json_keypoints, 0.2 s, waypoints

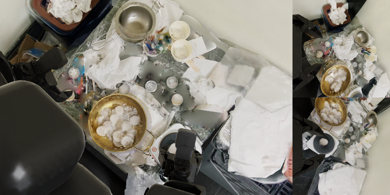R 278 -185 117, 40 22 -89, 49 -87 1, 71. L 225 228 108, 41 -19 -89, -41 -91 0, 94. Camera 133 -174 1351, 16 14 -98, 64 -77 0
{"right": {"points": [230.7, -211.5, 224.2, 256.1, -145.6, 117.1, 300.8, -224.6, 117.5]}, "left": {"points": [175.0, 249.9, 214.6, 201.4, 175.5, 107.6, 248.3, 279.8, 107.8]}}

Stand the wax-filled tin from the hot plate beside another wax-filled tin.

{"right": {"points": [228.7, -208.2, 221.3, 252.6, -143.2, 113.3, 297.4, -221.7, 113.8]}, "left": {"points": [172.5, 246.4, 212.6, 198.5, 172.2, 105.4, 245.7, 276.4, 105.8]}}
